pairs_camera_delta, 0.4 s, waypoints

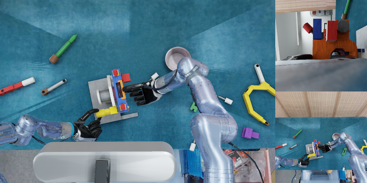R -50 -4 1005, -98 -19 2, -1 16 99, 35, tips -17 92 118, -34 117 143, -35 76 91, -47 74 74, -61 70 60. L -149 85 1035, 42 -77 48, 14 58 80, 38, tips 10 93 122, 30 120 147, 31 83 91, 43 84 73, 56 79 58. Camera 1152, 0 -16 -99

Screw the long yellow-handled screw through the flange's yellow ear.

R: position x=+0 y=+0 z=+0 rotation rx=+0.0 ry=+0.1 rz=+0.0 grip=-35 thumb thumb_x=+0 thumb_y=+0 thumb_z=+1 index index_x=+0 index_y=+0 index_z=+0 | L: position x=+4 y=+0 z=-4 rotation rx=-26.2 ry=+6.4 rz=+0.8 grip=+6 thumb thumb_x=+0 thumb_y=+0 thumb_z=+0 index index_x=+0 index_y=+0 index_z=+0
